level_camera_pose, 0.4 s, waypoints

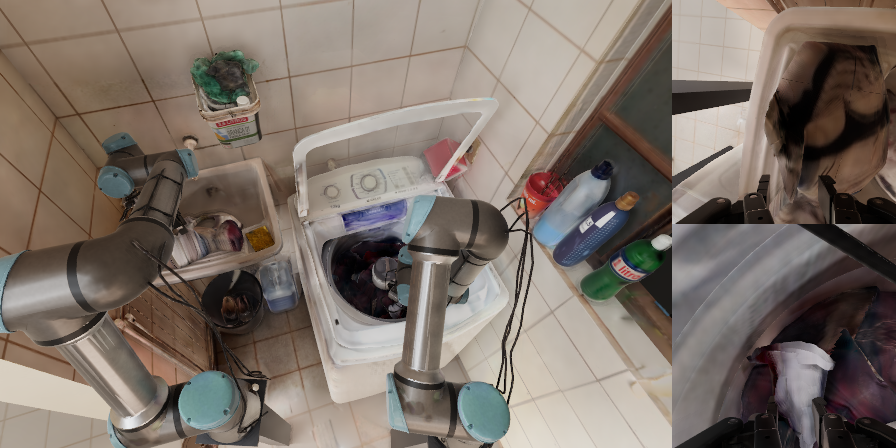R 261 1334 529, 5 99 -15, -76 13 63, 30. L -488 921 618, 26 94 -21, -42 31 85, 44. Camera 1737, 0 83 56, 100 0 0
R565833382505599485424513563030 L378730404526594479458531585044

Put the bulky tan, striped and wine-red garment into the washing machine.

R566837382504599486423512563000 L380735403525594479458531585044
